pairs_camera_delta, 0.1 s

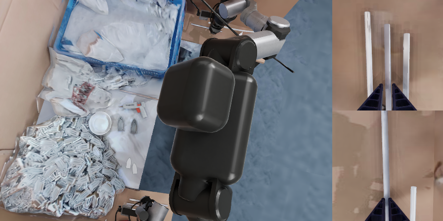R 242 -456 1331, -27 -1 96, 25 -97 6, 6. L -121 471 1183, -31 17 93, 15 -96 23, 13. Camera 1252, 0 -16 -99

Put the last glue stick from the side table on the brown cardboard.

R: position x=+0 y=+0 z=-10 rotation rx=+0.0 ry=+0.0 rz=+0.2 grip=-6 | L: position x=+0 y=-2 z=-7 rotation rx=+0.0 ry=-0.1 rz=-0.1 grip=-1
